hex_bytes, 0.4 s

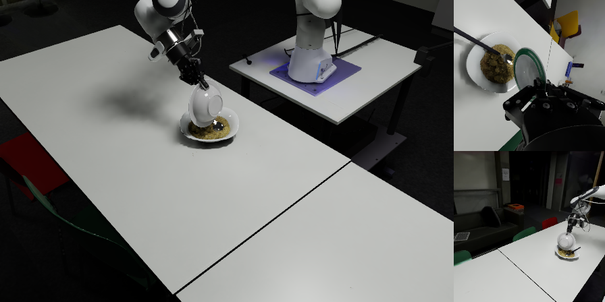R -73 713 1172, 60 66 -45, 52 -75 -40, 13. Camera 909, 0 65 76, 100 0 0

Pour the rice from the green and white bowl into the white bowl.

84A764718B487C6855FFF
